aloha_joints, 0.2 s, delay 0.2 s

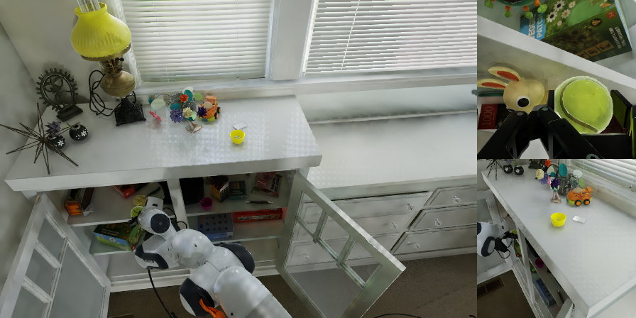R joints 19 80 -2 -56 -3 184 5, 862 284 -340, 71 23 -67, -30 95 0, 60. Camera -16 192 793, 64 -29 -71, -41 -91 1
[0.325, 1.397, -0.028, -0.976, -0.046, 3.219, 0.085, 0.69]

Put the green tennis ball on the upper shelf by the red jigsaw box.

[0.294, 1.548, 0.014, -0.729, -0.058, 3.142, 0.047, 0.23]
